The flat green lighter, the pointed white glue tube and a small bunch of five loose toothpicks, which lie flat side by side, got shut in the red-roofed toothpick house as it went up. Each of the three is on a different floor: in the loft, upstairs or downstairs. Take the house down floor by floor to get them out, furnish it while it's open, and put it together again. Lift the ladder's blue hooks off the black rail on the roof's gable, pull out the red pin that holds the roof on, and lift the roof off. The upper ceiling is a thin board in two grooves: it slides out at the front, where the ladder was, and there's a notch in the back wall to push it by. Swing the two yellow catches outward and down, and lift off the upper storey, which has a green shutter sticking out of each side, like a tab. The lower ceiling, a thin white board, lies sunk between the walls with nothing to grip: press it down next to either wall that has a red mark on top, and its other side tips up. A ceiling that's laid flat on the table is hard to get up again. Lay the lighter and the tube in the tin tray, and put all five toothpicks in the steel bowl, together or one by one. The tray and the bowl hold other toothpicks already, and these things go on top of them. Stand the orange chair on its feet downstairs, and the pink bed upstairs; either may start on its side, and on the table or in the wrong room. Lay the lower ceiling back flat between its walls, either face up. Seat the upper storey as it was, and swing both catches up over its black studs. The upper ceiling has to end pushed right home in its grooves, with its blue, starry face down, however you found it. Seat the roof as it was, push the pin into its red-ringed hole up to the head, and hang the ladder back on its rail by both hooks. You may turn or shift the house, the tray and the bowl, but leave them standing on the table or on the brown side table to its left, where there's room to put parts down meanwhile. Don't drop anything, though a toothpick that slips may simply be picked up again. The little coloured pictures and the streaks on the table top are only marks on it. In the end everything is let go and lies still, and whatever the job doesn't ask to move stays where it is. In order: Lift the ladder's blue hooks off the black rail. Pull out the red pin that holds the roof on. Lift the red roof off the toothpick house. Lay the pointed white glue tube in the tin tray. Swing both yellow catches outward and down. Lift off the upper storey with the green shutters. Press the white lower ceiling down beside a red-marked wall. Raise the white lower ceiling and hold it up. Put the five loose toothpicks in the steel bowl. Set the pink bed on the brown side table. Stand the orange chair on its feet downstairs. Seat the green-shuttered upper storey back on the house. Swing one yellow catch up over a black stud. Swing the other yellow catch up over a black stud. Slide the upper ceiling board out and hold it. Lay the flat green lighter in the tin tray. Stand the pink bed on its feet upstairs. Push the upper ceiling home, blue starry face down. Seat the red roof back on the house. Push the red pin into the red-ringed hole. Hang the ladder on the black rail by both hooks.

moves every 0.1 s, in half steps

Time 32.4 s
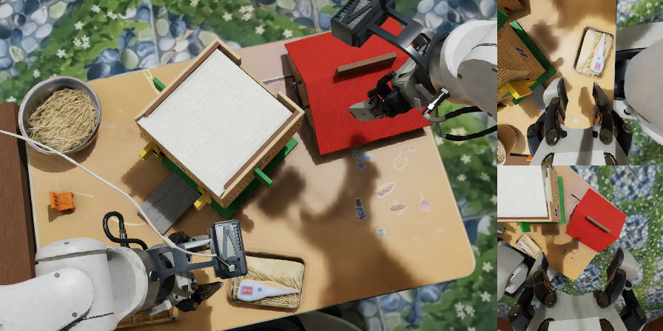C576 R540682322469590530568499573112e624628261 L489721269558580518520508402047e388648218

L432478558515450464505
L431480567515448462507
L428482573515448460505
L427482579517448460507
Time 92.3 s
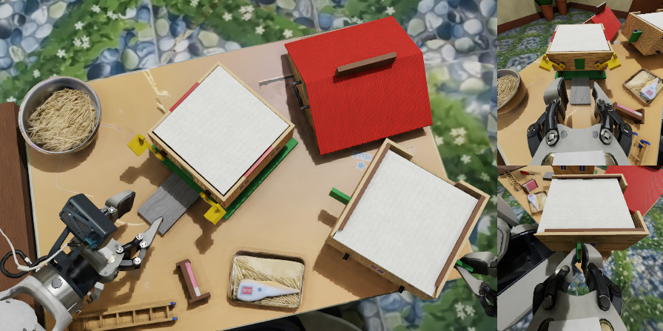C576 R571721270423541549554500584006e638619226 L465716290564525572575501433046e383636222

R417450529501506504495 L497500496
R394432536501508506495 L497500496
R396432537501508504495
R394432536499506504495
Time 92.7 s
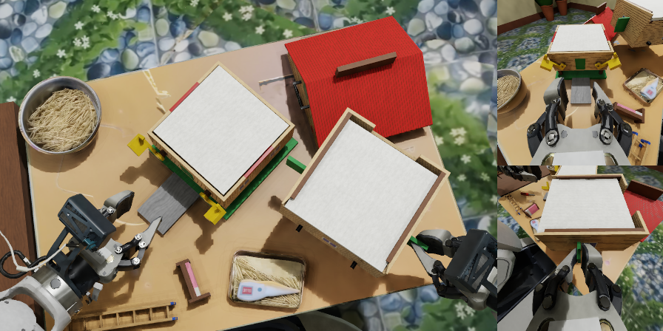C576 R552710277426540554559501581006e638619226 L464716290564524573575501433046e383636222

R394432536499506506495
R394442538501508506495
R394452540501508506495
R398466541501506506495
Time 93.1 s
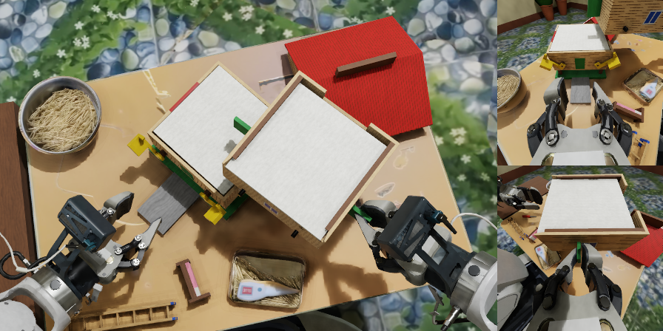C576 R532701285428538558564502577006e637629230 L464716290564525573575501433046e383636221

R402476542503504504495
R410488543501506504495
R414494543501506504495
R420502542499506504495
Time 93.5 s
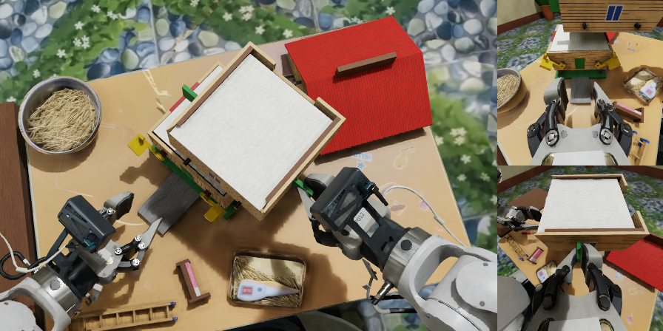C576 R515699292430537561566503575006e632645239 L464716290564525572575501433046e383636221

R424506540499506504495e447588535
R452516528e459564517
R478528513
R496524503
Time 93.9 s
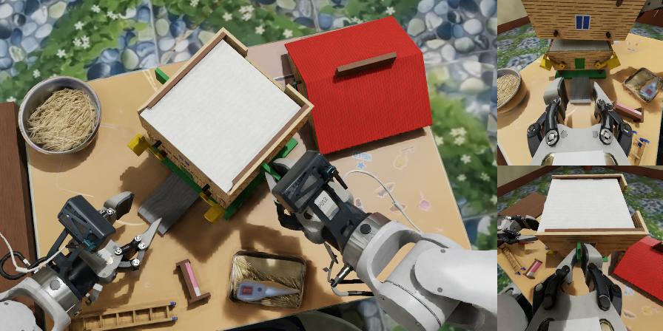C576 R505701298431535563568504573006e624658244 L464716290564525572575501433046e383636221

R498510500
R500504498
R500506498
R500506498
R500504498
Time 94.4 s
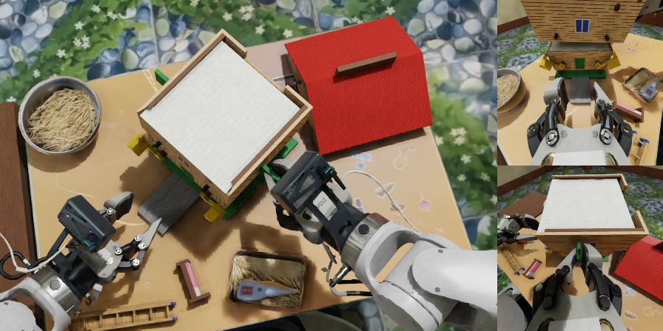C576 R505702298431535563568504573006e623659244 L464716290564525572575501433046e383636221

R500502500
hold
R502508500502500500495
R502514500
R502518500
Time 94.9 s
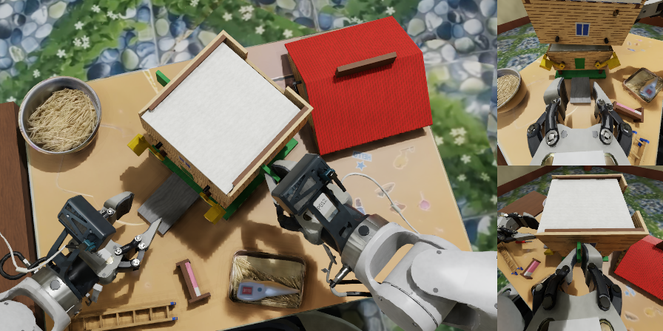C576 R505704298431535563568504573006e623659244 L464716290564525572575501433046e383636221

R500516500
R500514500
R500514500
R498508498
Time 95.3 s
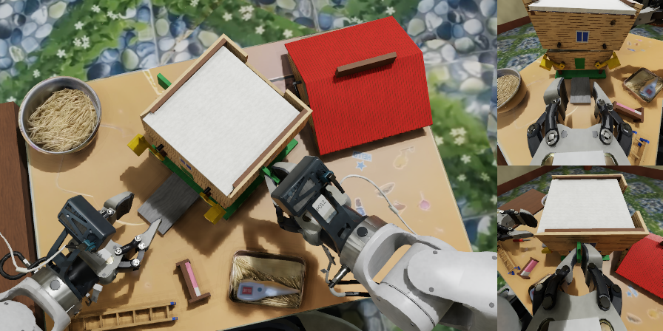C576 R505707298431535563568504573006e623660243 L464716290564525572575501433046e383636221

R496504497
R493500495
R491500495
R493502495502500500495
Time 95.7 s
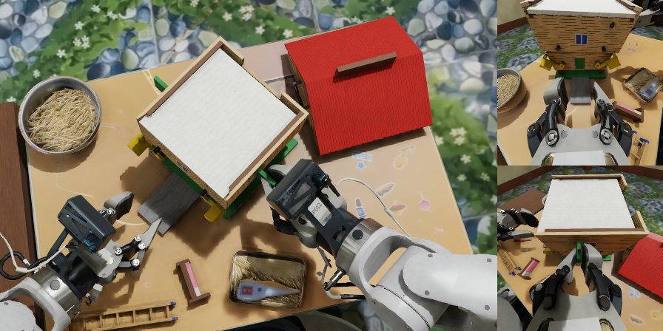C576 R504707297431534563568503573006e622661244 L464716290564525572575501433046e383636221

R496504497504500499495
R496506499
R494504499503500496495
R496502501
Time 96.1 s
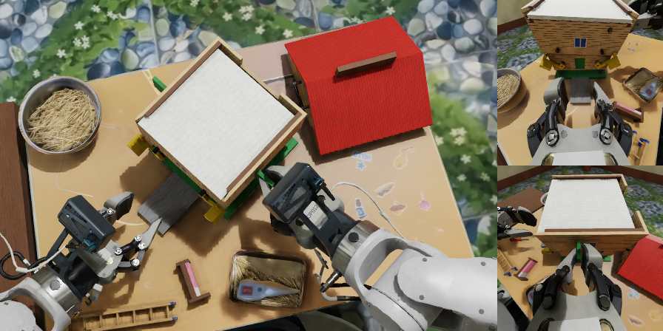C576 R503708298432534564569500573006e621662244 L464716290564525572575501433046e383636221

R496500503498500498495
R497498504496500497495
R497496504495500495495
R499498504495500495495
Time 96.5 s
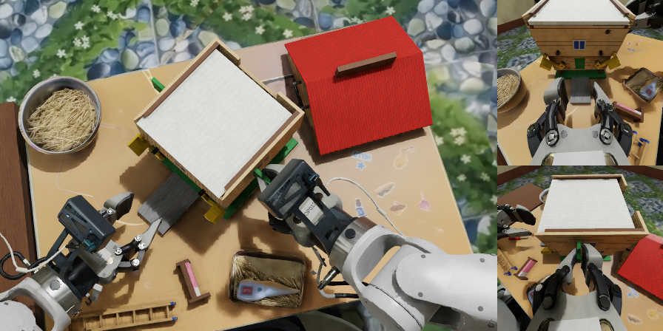C576 R503708298433538563568500573006e620662245 L464716290564525572575501433046e383636221

R499498504495500495495
R502500502
R502502500
hold
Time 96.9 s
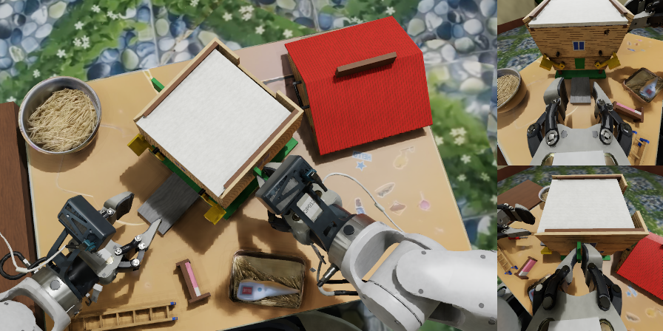C576 R503708298433540563568500573006e620662246 L464716290564525572575501433046e383636221

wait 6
R502502500500500500515
R502502500500500500515
R500502500500500500512
hold
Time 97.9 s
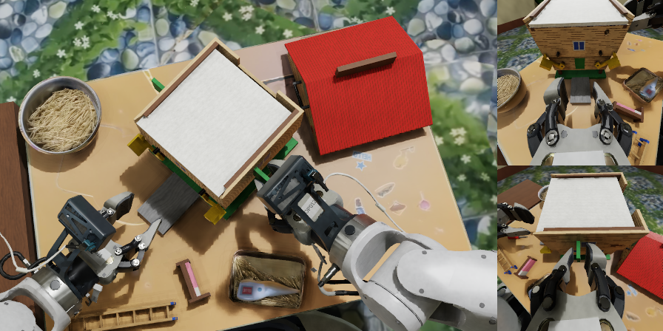C576 R503709298433540563568500573020e621661245 L464716290564525572575501433046e383636222

hold
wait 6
R516486488 L529512496493500505500
R532472474 L556522489487500510500
R532470474 L562516488489502509500
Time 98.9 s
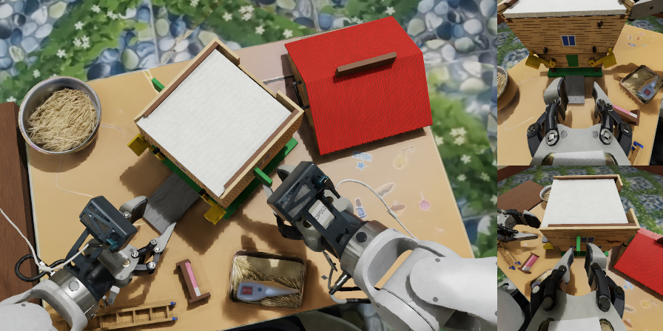C576 R506706296433540563568500573020e623659244 L469719289563531571575501434046e384637223

R523460497493500493500 L560514488491502509500
R522448517488500486500 L566522489489502511500
R517438526493500489500 L562516488489502507500
R509446540490500485493 L542504504494500503500
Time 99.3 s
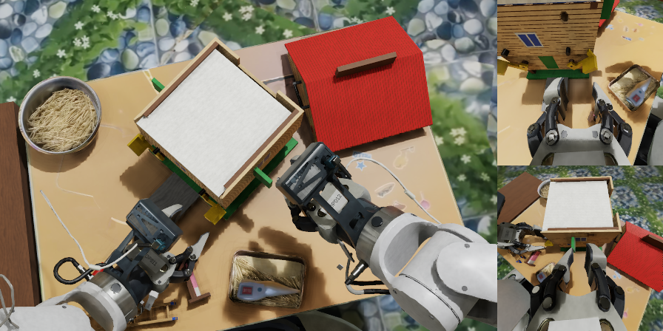C576 R511699297438553558568501573019e626652246 L481724286561542568574500433046e389641229

R503452553483500478493 L526498520
R491446571485500478492 L519494525e509512505
R488456577485500478500 L513498522e508512503
R481472580483500476500 L502494516
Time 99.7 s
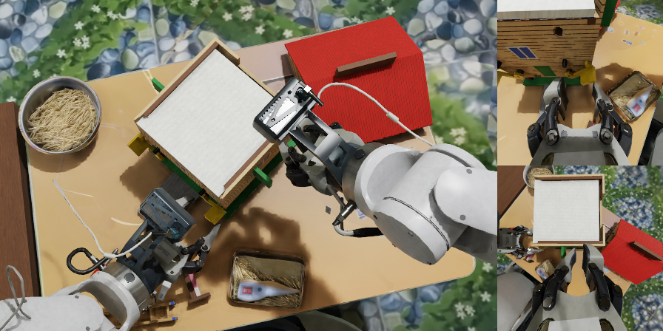C576 R510693306447569549568500574011e619652257 L485723289561542568574500433046e390643231

R477484582481502475500e416510584 L494488515
R476490575481502477500e415500578 L488482515
R476492572481502477500 L490478513
R479494568483502478500 L492478513
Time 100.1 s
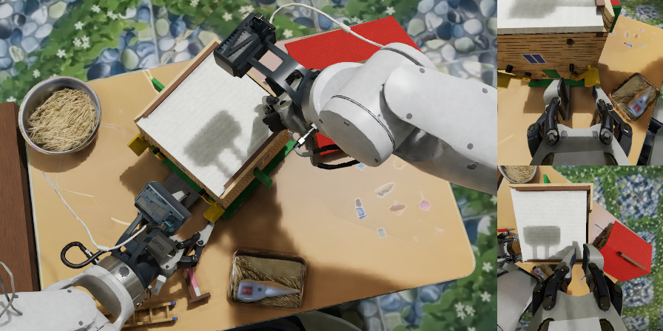C576 R506692320461584537567499574010e603652272 L483721290561542567574500433046e389641230

R479498564483502480500 L490476515
R482500558482502482491 L488472517
R482500556484502482491e429444545 L487470519
R492498533491500489500e464448530 L485470518
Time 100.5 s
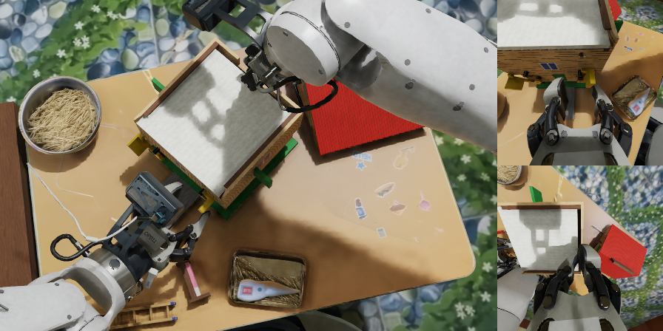C576 R501692332474593524567500574000e587645283 L481716292561542567574500433046e387637229

R504494519 L485470520
R503498504 L490482515
L497490510
L498494502
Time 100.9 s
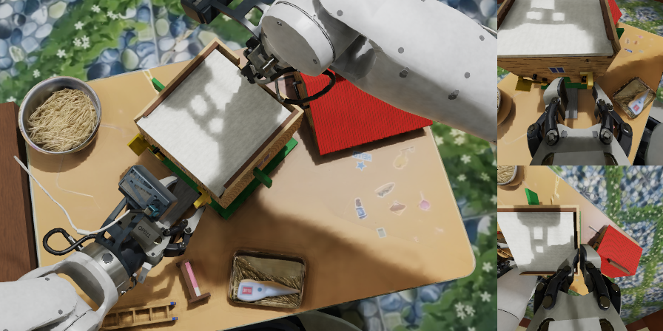C576 R501692333475594525567499574000e586642284 L480714294561543567574500433046e386635228

L497494494
Re507468507 L486496484
Re507462507 L475500475
R509498507 L464518499
